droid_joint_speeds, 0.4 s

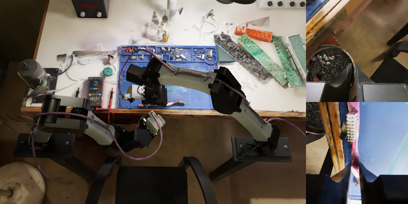R joints 67 141 122 -74 -3 -25, 174 -35 17, -6 -2 -100, 100 4 -6, 13. L joints -92 119 47 34 -35 -22, 73 -6 -35, 56 -66 -51, -77 -63 -3, 6. Camera -251 6 1006, 40 0 -92, 2 -100 1

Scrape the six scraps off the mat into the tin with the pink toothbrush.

[0.07, -0.01, -0.04, -0.02, -0.01, 0.07, 1.00, 0.00, 0.00, 0.00, 0.00, 0.00, 0.00, 1.00]
